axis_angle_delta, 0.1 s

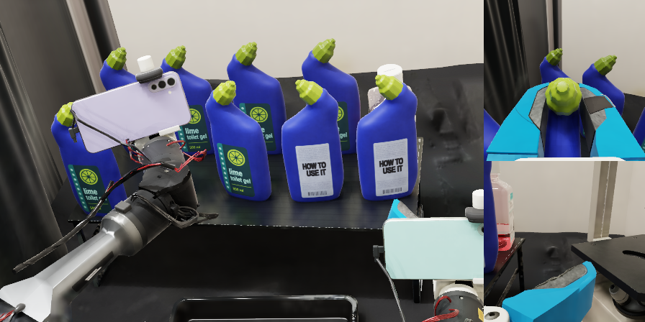R 508 -304 236, 99 -13 0, -13 -99 -3, 141. L 666 170 361, 93 37 -5, 37 -93 1, 33. Camera -268 -199 883, 80 19 -57, 12 -98 -16

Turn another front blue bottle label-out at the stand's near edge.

right position: 0.0 0.0 0.0; gripper: 14.1
left position: -0.3 0.1 0.9; rotation: -0.20 -0.98 -0.09 0.7; gripper: 0.0
